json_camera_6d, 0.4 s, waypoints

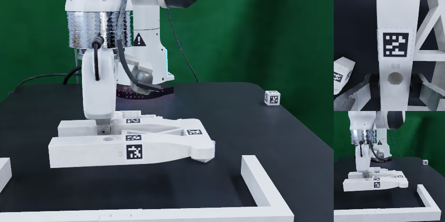R -89 16 573, 1 96 28, 11 28 -95, 30. Camera 277, 0 -96 -29
{"arm": {"position": [-0.089, 0.016, 0.573], "rotation": [0.994, -0.037, 0.103, 0.110, 0.282, -0.953], "gripper": 0.030}}

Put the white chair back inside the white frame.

{"arm": {"position": [-0.100, 0.078, 0.573], "rotation": [0.999, -0.006, 0.044, 0.044, 0.300, -0.953], "gripper": 0.000}}
